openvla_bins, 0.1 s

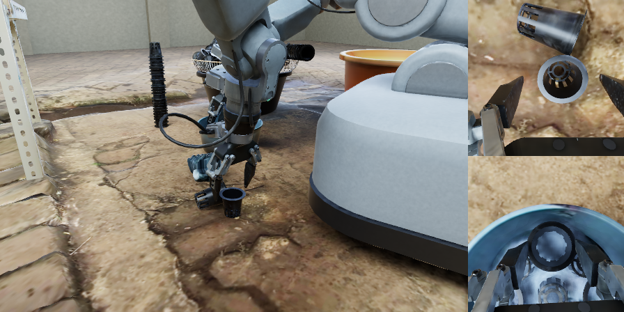R -64 -98 1096, -35 75 56, 54 -33 77, 53. L -6 75 721, -12 86 50, 74 -26 62, 84. Camera 402, 0 -92 -39

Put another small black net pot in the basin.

128 128 128 128 128 128 165 129 128 128 128 128 128 115
